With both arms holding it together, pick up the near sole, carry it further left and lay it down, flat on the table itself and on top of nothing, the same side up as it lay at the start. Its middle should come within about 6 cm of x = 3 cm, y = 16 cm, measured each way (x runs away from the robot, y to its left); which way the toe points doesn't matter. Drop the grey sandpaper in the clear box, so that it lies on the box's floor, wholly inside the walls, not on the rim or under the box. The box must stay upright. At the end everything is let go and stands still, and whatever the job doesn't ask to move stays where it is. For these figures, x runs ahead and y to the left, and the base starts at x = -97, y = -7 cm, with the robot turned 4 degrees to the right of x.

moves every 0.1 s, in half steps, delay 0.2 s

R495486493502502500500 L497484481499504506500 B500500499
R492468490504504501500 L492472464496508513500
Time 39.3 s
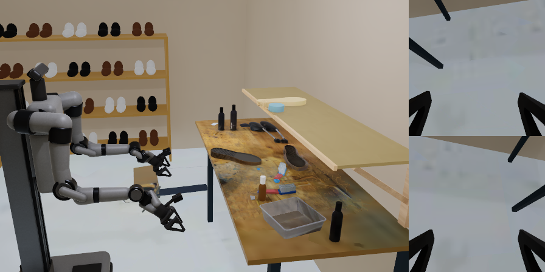C520 R477739617576565500517480404089e359687608 L452738758572565526515521404089e338686726

R483452479506506501500 L490452441497514520500
R477446470506508503500 L486448430495518528500
R471442468506508503500 L489434423493520527500
R467438470506508503500 L489428425493518527500
R461438469506508503500 L487428423495518528500
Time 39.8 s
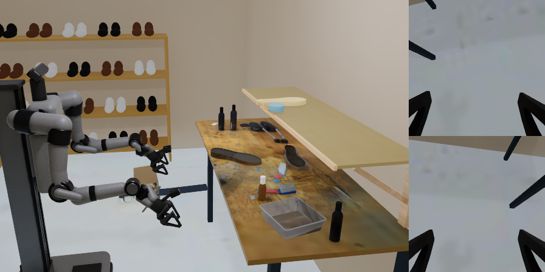C520 R473729612576565499512484402089e355688606 L449729746561577518502521402089e340684729

R457440466508508501500 L488430419495518530500
R451440469508508501468e467512502 L488428421495516530500
R444442470508508503468e462492506 L490426419495516528500
R442440473510508502482 L492432430495524526500
R464460487506502501500 L491456472499512518500
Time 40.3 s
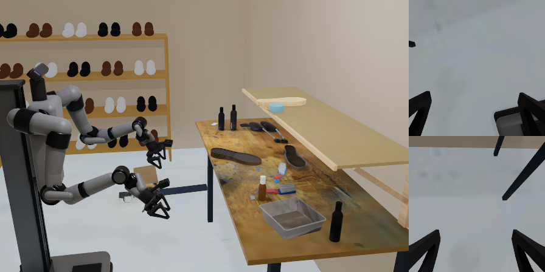C520 R463712601575566495502489401067e347689604 L445712724541591505483513402089e351674734

R489478504 L496470501505496509500
R476464496506500501500 L489468472499506516500
R475464492 L486472465497506516500
R490472498 L495468485503498507500
R472462495506500501500 L493458470497506516500
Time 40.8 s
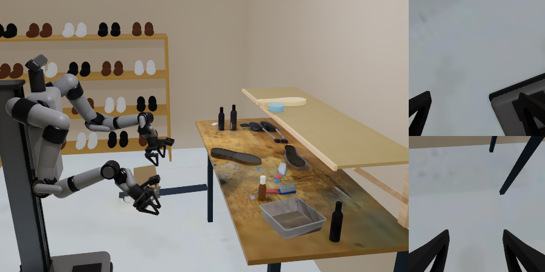C520 R454706595573567493497492400057e339682605 L443705714528596501472509405089e359656735

R470464495 L481474466499502520500
R459446481504504499500 L493446456497510520500
R472462495 L494456464498504514500
R488476500 L495468483503498505500
R476470498506502501500 L489462470502500511500
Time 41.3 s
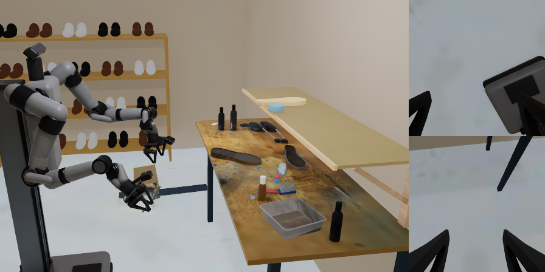C520 R446699592573568492494495400057e331670606 L442698707517599499467505406089e365640731

R452446484506504501500 L481456448498510526500
R466456486e465434494 L491452460499504516500
R474466495506500501500 L502446466501502508500
R470462495506502499500 L488460465500504514500
R480466497 L487476480500502510500
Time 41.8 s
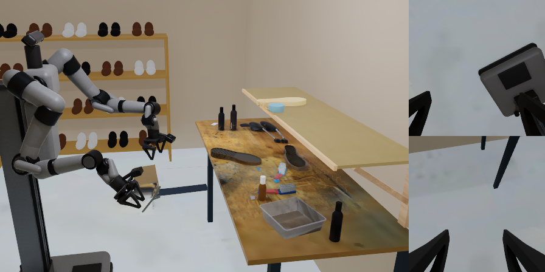C520 R439693587572568491491498400057e323659607 L441690699506600500464502407089e371625725

R497480506 L500480488
R506490511 L497492493
R506492511 L494500497
R506492511 L494498497
R506492511 L494500497
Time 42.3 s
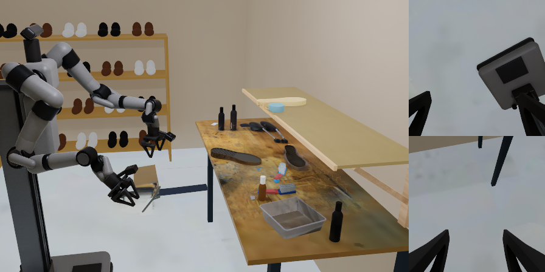C520 R435690585572569490488498401057e320653607 L440686696502600501462502407089e373618722

R505494507 L496498497
R503494507
R501494504
R502496502
hold
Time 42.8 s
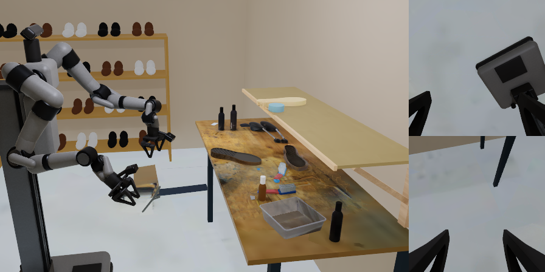C520 R435689586573568491489499401057e320653607 L439687696502600500462501407089e373618722

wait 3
B505499501
B510498502
B514498502
B517497503
B518497503
B519496503
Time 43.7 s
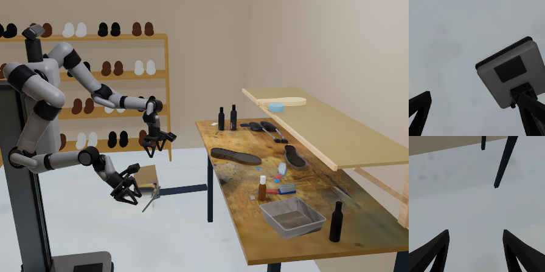C520 R437689587573568492490499401057e322653608 L441687696501600500462501407089e375618722

B519496503
B519496503
B519496503
B519496504
B519496504
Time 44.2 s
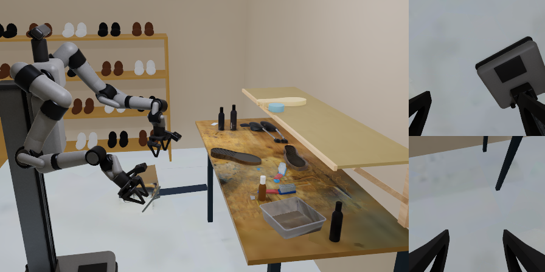C520 R445689588573568493490499400057e329653608 L447687697501600500463501407089e381618723

B519496503
B519497503
B519497503
B518497504
B518496504
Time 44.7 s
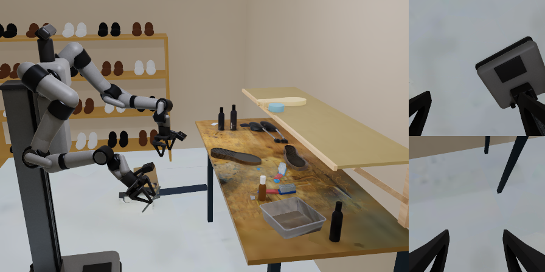C520 R451689589573568493491499400057e335653608 L453687699501600500464501407089e386618723

B518496503
B519496503
B519496503
B519496504
B519496504
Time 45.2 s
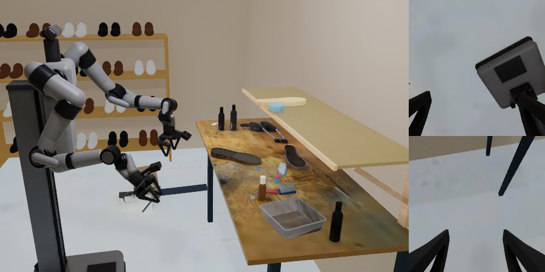C520 R458689591573568494492499400057e342653609 L458687700501600500465501406089e392618724

B519496503
B519496503
B519496503
B518496504
B518497504
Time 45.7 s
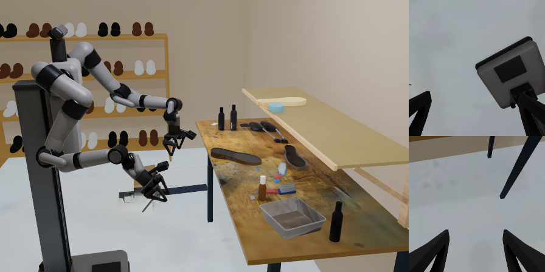C520 R465689592573568494493499400057e348653609 L464687701501600500466501406089e397618725

B518497503
B519497503
B519496503
B519496504
B519496504
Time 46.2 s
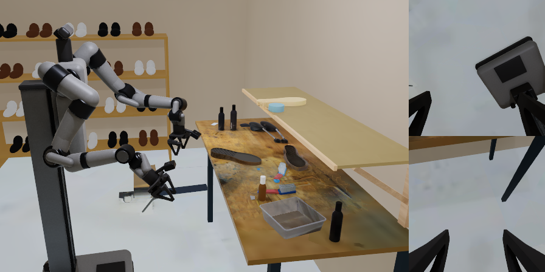C520 R471689594573568495494499400057e355653610 L470687703501600500467501406089e403618726

B519496503
B519496503
B519496503
B519496504
B518496504
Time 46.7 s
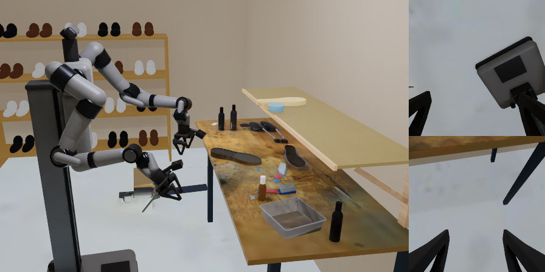C520 R478689595573568496495499400057e361653610 L476687705501600500467501405089e408618727

B518496503
B518496503
B519496503
B519497504
B519497504
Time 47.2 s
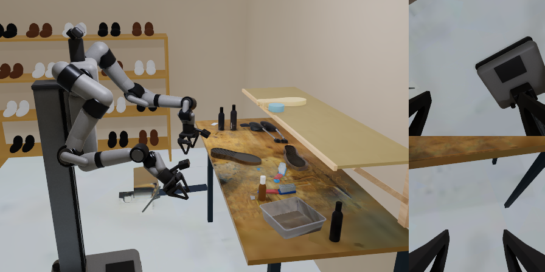C520 R485689597573568496496499400057e368653611 L481687706501600500468501405089e414618728

B519497504
B518496503
B518496503
B518496503
B519496503
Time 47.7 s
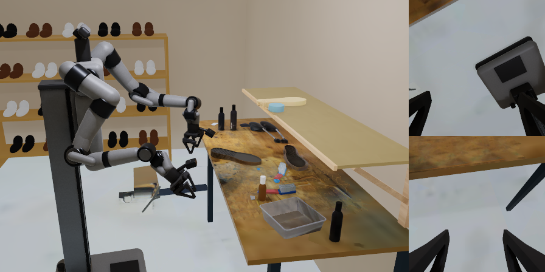C520 R491689599573568497497499400057e375653612 L487687708501600500469501405089e419618729

B519496503
B519496504
B519496504
B519496504
B519496503
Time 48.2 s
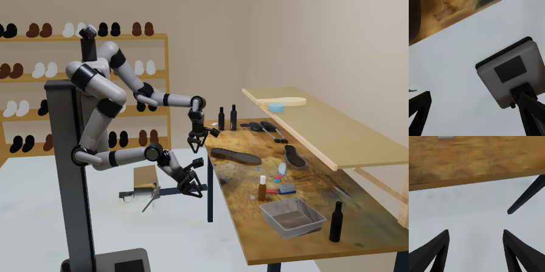C520 R498689601573568498498499400057e381653612 L493687710501600500470501405089e425618730

B518496503
B518496503
B518496503
B519497503
B519497504
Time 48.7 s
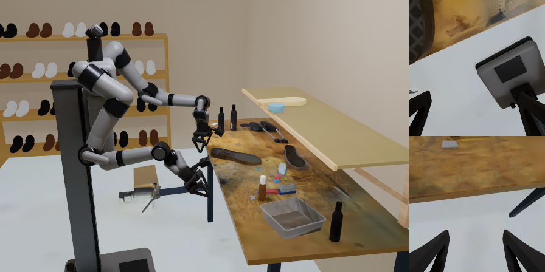C520 R505689602573568498498499400057e388653613 L499687712501600500471501404089e430618732

B519496504
B519496503
B518496503
B518496503
B518496504
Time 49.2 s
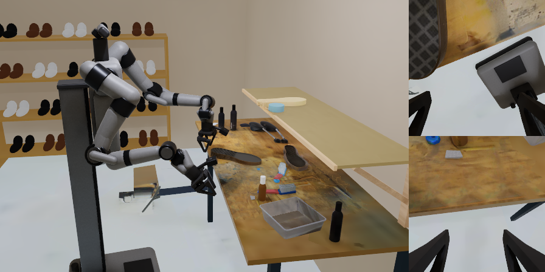C520 R511689604573568499499499400057e394653614 L504687714501600500472501404089e436618733

B519496504
B519496503
B519496503
B519497503
B519497503
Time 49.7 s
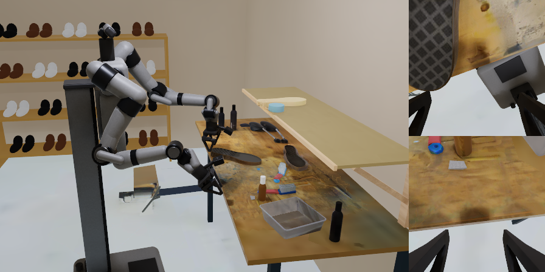C520 R518689606573568500500499400057e401653615 L510687715501600500473501404089e441618734

B518497504
B518496504
B518496504
B519496503
B519496503
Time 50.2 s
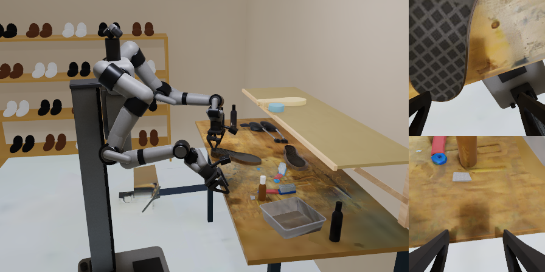C520 R525689609573568500501499400057e407653616 L516687717501600500474501404089e447618736

B519496503
B519496503
B519496503
B518496504
B518496504
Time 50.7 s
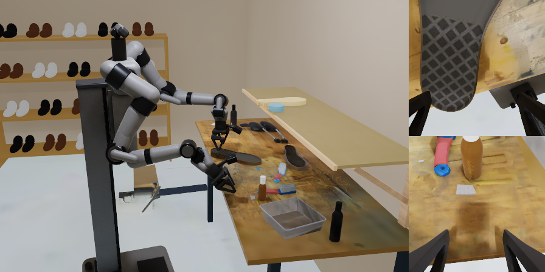C520 R531689611573568501502499400057e414653617 L521687719501600500474501403089e452618737

B518496503
B518497503
B519497504
B514497502
B509498501
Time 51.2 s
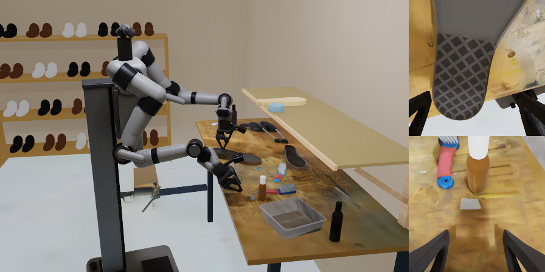C520 R538689613573568502503499400057e420653618 L527687721501600500475501403089e457618738

hold
hold
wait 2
R515516505
R528532511
R524524510
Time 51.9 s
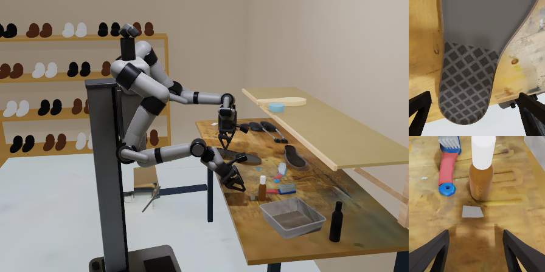C520 R541690614573568502503500400057e424653619 L529687722501600500475501403089e460618739

R523512499
R524516497
R521520499
R516508497
R513504498
